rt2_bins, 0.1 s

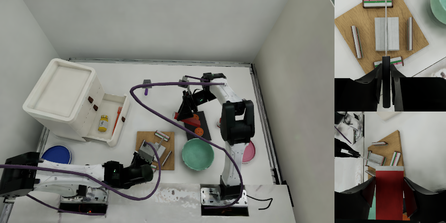R 336 -104 138, -24 88 -41, 78 -8 -62, 50. L 121 34 92, 65 -38 -66, -50 -87 0, 14. Camera -89 -42 963, 47 0 -88, 3 -100 2

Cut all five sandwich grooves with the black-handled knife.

0 128 128 128 128 128 128 156 128 128 128 128 128 128 255
